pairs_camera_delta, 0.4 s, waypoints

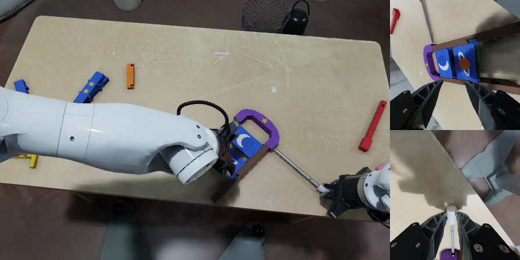R 334 155 723, -18 23 96, -72 64 -28, 16. L 70 33 717, 35 1 94, -72 64 26, 43. Camera 745, 0 -41 -91

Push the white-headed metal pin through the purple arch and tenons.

R: position x=+0 y=-1 z=+0 rotation rx=+0.0 ry=+0.1 rz=+0.1 grip=-16 | L: position x=+12 y=-23 z=+14 rotation rx=-11.1 ry=-0.3 rz=-28.3 grip=+1
